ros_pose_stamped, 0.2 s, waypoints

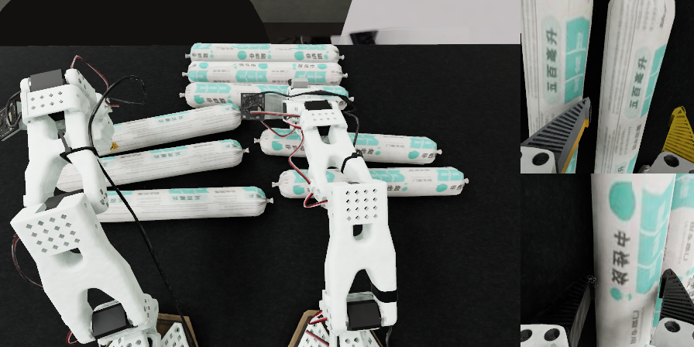R 378 -84 25, 65 6 -76, 76 1 65, 40. L 284 206 59, 16 6 -99, 95 25 17, 50. Camera 31 -8 455, 43 -3 -90, -1 -100 2
right_pose: {position: {x: 0.3780, y: -0.0835, z: 0.0248}, orientation: {x: 0.653, y: 0.673, z: 0.265, w: 0.225}}
right_gripper: {position: 0.0402}
left_pose: {position: {x: 0.2839, y: 0.2062, z: 0.0594}, orientation: {x: 0.608, y: 0.789, z: 0.072, w: 0.048}}
left_gripper: {position: 0.0504}

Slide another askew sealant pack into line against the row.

right_pose: {position: {x: 0.3737, y: -0.0852, z: 0.0393}, orientation: {x: 0.639, y: 0.692, z: 0.262, w: 0.211}}
right_gripper: {position: 0.0526}
left_pose: {position: {x: 0.2893, y: 0.2073, z: 0.0378}, orientation: {x: 0.609, y: 0.790, z: 0.059, w: 0.039}}
left_gripper: {position: 0.0503}
